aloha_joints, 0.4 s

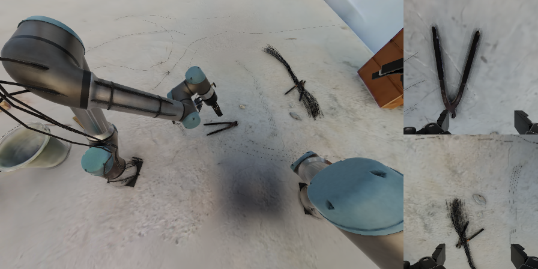R joints 46 -126 110 -94 -69 -42, 377 -558 421, 48 3 -87, -4 100 2, 88. L joints 28 -72 112 -156 -90 1, 420 16 117, 20 -38 -90, 89 46 0, 87. Camera -118 20 747, 49 10 -87, 14 -99 -3
[0.496, -1.255, 1.959, -2.718, -1.578, 0.025, 1.00, 0.797, -2.204, 1.918, -1.640, -1.206, -0.734, 1.00]

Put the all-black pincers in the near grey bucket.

[0.424, -1.161, 1.959, -2.805, -1.596, 0.055, 1.00, 0.797, -2.204, 1.918, -1.640, -1.206, -0.734, 1.00]
